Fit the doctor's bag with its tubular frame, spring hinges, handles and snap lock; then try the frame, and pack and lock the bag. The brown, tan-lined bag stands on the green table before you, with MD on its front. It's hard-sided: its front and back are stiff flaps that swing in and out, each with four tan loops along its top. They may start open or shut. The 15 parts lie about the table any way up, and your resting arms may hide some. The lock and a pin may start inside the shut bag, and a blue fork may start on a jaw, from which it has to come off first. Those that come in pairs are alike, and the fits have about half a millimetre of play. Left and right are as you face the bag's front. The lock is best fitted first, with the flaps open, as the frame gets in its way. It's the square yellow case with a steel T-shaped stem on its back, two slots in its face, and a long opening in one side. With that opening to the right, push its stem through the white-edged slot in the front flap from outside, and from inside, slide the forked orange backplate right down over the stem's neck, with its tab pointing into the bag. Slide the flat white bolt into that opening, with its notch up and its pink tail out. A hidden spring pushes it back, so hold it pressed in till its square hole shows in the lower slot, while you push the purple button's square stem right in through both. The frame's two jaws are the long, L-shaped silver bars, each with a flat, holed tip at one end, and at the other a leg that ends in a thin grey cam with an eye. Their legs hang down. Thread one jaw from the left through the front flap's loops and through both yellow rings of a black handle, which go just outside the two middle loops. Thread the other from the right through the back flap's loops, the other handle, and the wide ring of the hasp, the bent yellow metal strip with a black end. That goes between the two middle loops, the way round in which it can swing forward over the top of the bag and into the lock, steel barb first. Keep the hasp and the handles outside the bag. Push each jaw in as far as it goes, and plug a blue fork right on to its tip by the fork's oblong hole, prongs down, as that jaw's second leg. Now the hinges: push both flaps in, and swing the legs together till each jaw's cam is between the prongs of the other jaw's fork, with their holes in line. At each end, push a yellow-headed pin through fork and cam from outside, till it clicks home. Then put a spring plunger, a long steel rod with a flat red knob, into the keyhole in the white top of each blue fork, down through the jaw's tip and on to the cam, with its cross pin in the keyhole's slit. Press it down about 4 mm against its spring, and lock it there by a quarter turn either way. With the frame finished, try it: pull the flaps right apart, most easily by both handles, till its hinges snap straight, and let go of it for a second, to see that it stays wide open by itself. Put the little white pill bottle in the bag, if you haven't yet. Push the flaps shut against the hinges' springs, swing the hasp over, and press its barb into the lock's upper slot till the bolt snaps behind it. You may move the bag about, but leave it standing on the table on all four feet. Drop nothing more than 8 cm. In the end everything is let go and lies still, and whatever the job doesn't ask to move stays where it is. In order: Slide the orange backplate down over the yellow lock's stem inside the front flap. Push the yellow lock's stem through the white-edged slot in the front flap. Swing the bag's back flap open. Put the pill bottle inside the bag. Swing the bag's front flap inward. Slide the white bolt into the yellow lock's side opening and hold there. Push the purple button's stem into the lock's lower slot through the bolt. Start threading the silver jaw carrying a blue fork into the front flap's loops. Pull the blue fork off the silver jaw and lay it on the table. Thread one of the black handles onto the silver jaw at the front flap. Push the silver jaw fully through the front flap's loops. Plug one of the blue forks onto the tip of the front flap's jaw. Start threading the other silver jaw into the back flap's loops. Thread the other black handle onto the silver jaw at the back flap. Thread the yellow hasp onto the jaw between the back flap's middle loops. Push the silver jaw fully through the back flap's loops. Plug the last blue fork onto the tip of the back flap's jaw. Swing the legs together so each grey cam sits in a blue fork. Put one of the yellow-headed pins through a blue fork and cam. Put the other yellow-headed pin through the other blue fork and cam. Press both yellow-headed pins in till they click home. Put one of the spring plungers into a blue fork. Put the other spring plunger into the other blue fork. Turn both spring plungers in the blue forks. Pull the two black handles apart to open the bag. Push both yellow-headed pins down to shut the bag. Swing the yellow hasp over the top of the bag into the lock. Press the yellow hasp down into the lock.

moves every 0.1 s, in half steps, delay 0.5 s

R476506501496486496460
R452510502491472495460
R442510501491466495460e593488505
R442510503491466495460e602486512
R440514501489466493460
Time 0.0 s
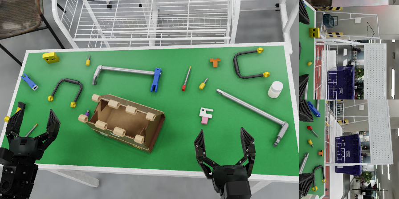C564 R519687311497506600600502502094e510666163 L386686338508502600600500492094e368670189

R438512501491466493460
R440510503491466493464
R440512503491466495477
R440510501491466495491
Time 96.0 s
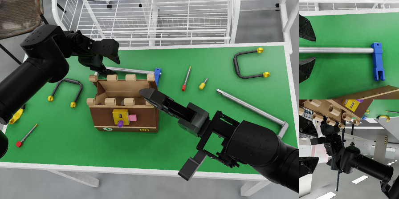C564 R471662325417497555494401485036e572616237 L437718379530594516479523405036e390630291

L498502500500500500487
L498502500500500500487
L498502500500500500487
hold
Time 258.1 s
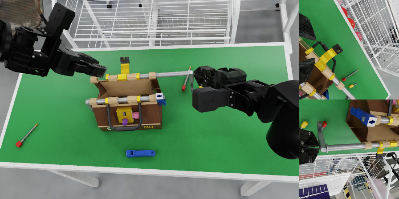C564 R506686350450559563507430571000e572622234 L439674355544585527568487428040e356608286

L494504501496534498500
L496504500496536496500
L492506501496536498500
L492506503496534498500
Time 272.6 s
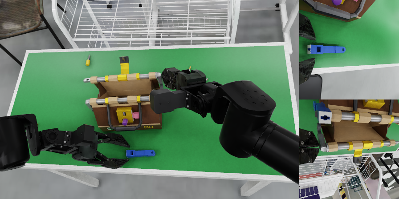C564 R483686351450559563507430571000e566627244 L451718301571570499498501400031e338631266

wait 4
L488470497
L477440497498500502490
L474414505
L474404505
L473406509506504497490
L477406511510508497490
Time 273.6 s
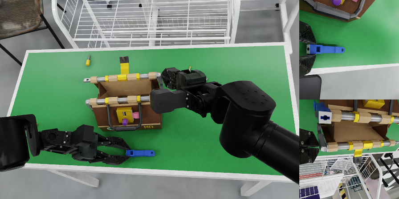C564 R483686351450559563507430571000e566627244 L450717300571570499498500400019e336629265

L482440520520518498490
L487472526528526497490
L485492524528526497490
L483496524526526497490
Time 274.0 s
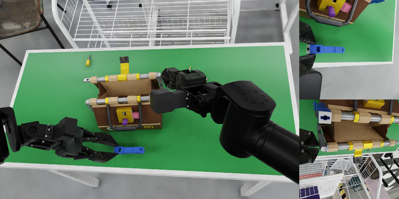C564 R483686351450559563507430571000e566627244 L444700300571570498497500400019e331622261

L484496522526526497490
L485496524526526497490
L483494524526526497490
L483492526526526497490e502512500
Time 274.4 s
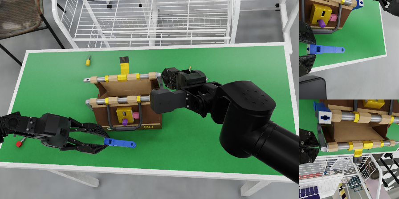C564 R483686351450559563507430571000e566627244 L440692305573569499481518403019e328618258

L483488526526526497490e504514504
L485484530528526497490
L483484530528526497490
L483484528528526497490
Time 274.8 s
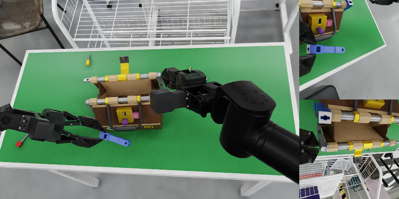C564 R483686351450559563507430571000e566627244 L437690309574568497463537415019e328618257

L482482532528526497490
L482480532528526495490
L480480535530526495490
L478482535530526497490
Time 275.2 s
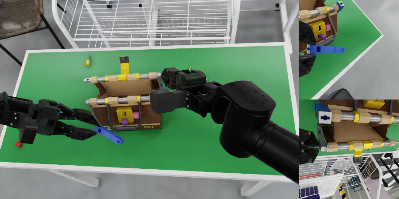C564 R483686351450559563507430571000e566627244 L434688313574567495448553433019e329620259

L480482535528526497490
L480482535528526495490
L478482535528524495490
L478480535528524495490
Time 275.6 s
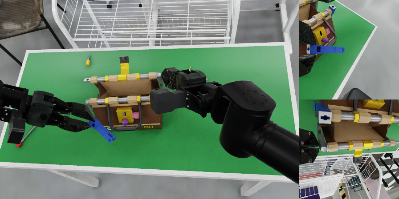C564 R483686351450559563507430571000e566627244 L430686318575566493438566457019e332621263

L480480535530526495490
L480482535530526495490
L480480535528526495490
L482480532527526493490
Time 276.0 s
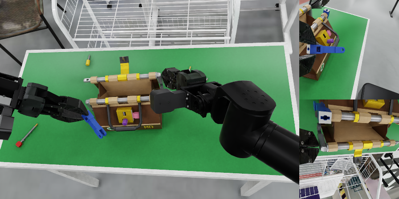C564 R483686351450559563507430571000e566627244 L426684322575566491434572480019e336621268

L486478532527526493490
L485480530529526493490
L491482527531530492490e494472503
L493488525532530494490e490466501
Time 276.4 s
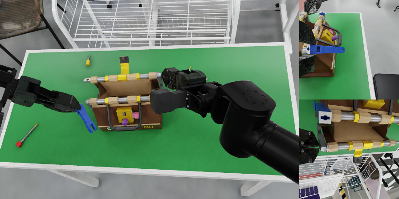C564 R483686351450559563507430571000e566627244 L419683328573567489434574513019e342622274

L490498519528530499490
L494502519528530497490
L498502520528530497490
L496504521528528497490
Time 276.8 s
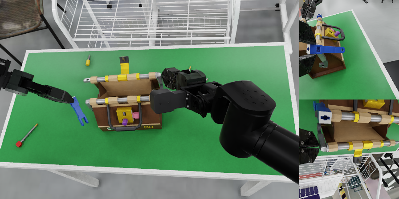C564 R483686351450559563507430571000e566627244 L416680335575565489443572539019e345621277

L498502520528528497490
L498502520528528497490
L501500522528528495490
L501502522528528495490
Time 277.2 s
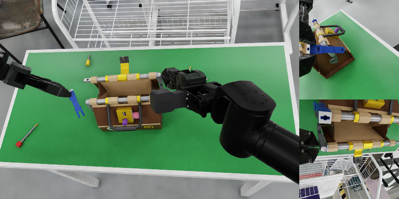C564 R483686351450559563507430571000e566627244 L413681339573567487455562564019e344617277

L502504520528528497490
L502504520526528497490
L503502522526528497490
L503502522528528497490
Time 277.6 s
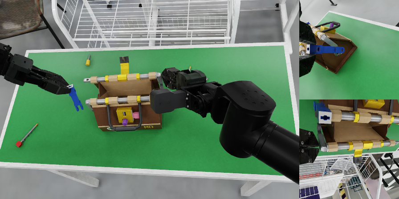C564 R483686351450559563507430571000e566627244 L413681344572568486471548583019e344617277

L501502512516516496490
L508502503506506497490
L516500500
L520496502504504500490
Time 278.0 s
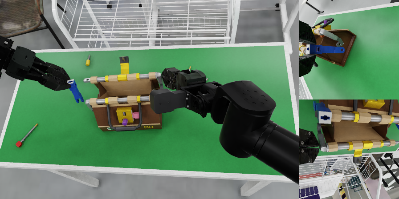C564 R483686351450559563507430571000e566627244 L413682348570569485488532594019e345618278

L520496502504506500490e507490509
L519496504504504500490e507488509
L515498504504504500490
L510498503
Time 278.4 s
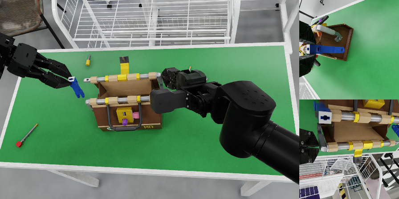C564 R483686351450559563507430571000e566627244 L413683350570570485497523597019e347619279

L506496501
hold
hold
hold
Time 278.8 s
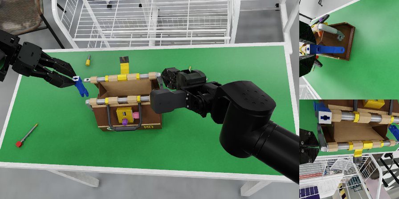C564 R483686351450559563507430571000e566627244 L417683350570570485500521598019e348618280

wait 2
L500498502
L504498502
L508500503
L510500501
L510500501
L512500501
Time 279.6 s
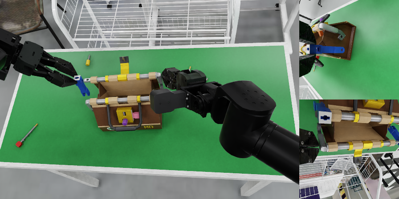C564 R483686351450559563507430571000e566627244 L417682351570570485501520598019e349618280

L514498500
L510498501
L504500502
hold
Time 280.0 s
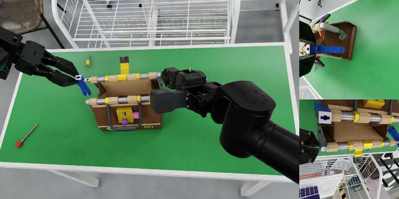C564 R483686351450559563507430571000e566627244 L418682351570570485501520598019e349618281

hold
hold
L508500499
L512500501
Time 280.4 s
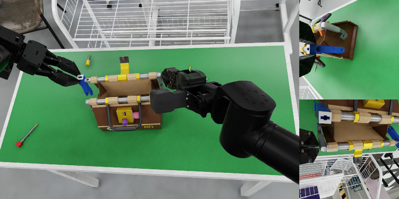C564 R483686351450559563507430571000e566627244 L420682351570570485501520598019e350618281

L516500500
L516500500
L516498500
L518498500
L512500499
L506500499
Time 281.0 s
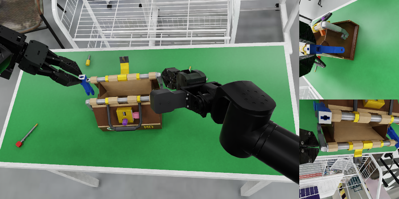C564 R483686351450559563507430571000e566627244 L422682351570570485501520598019e350619281

hold
hold
hold
L504500500
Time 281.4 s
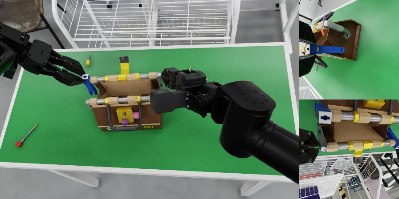C564 R483686351450559563507430571000e566627244 L424682351570570485501520598019e351619282

L506500499
L506500499
L504498500
L504498500
L504500500
L504500500
L504498500
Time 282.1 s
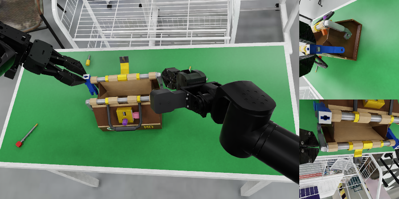C564 R483686351450559563507430571000e566627244 L424682351570570485501520598019e351619282

L504498500
L504500500
R522480499 L502500500
R546462497498500500500
R551460506
R532472498491498507540 L500500500
R512484481478490517540
R517486486476492519535
R515490486476492519517
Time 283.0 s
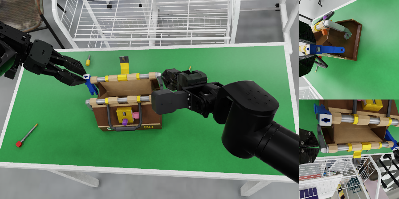C564 R485683349449560561506431572000e567626243 L425682351570570485501520598019e351619282

R510492483476492519506
R508494483476492519500
R506494481476490517500
R508496483476490517500
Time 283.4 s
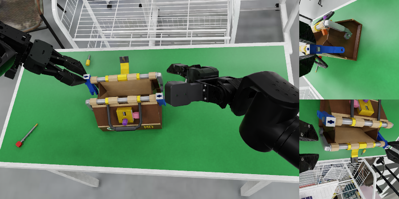C564 R487680345440562551507440580030e570623240 L425682351570570485501520598019e351619282

R509496495487496510500
R510500497487498510500
R505496489483494512500
R509498491485496510500 Le500488502
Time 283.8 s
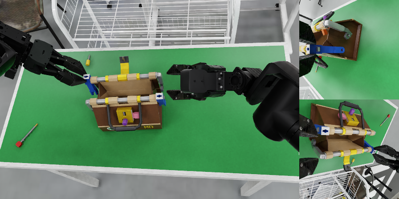C564 R486678338426559531506460591040e569624241 L425682351570570485501520598019e351619282

R510498499493500505500 Le500488502
R506498499493500505500e494514503
R503498494489496507500e491516505
R505498493487496510500
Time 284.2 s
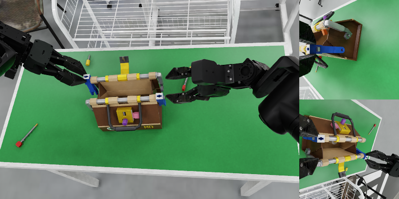C564 R485677335419555519503472596040e567625243 L425682351570570485501520598019e351618282

R507498495487498510500
R508500501493500505500
R509500505
R507500505
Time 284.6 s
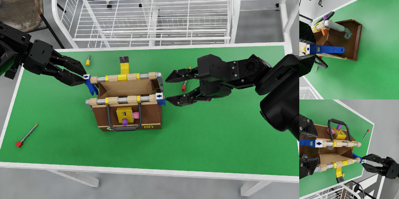C564 R484677332415552512501479598040e566627244 L425682351570570485501520598019e351617282

R507500505
R507500505
R507500505
R507500505
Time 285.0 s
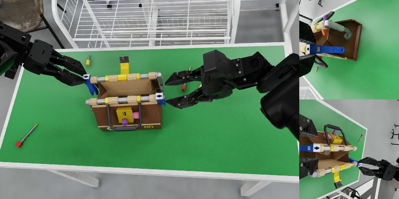C564 R484677331413548508500484599040e565629245 L425682351570570485501520598019e351617282

R507500505
R506500503
R504500504
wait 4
R490514501
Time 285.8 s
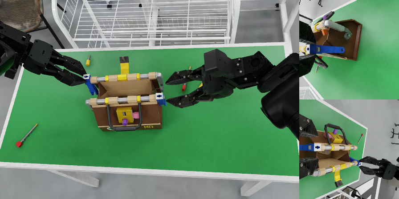C564 R485677331413549508501484599040e565629245 L425682351570570485501520598019e351617282

R482526502
R484526498
R488524497
R488520499
R488520497
R490518497
